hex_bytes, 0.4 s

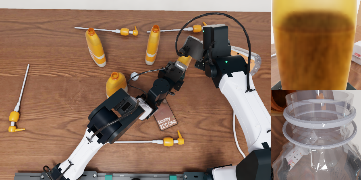R 270 674 409, 25 71 66, 30 -70 65, 69. L 200 814 422, 60 4 80, 80 0 -60, 38. Camera 916, 2 93 36, 100 -2 0

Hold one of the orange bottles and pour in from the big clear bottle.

7FF8337E27FB76473FB19800800800800800800FFF
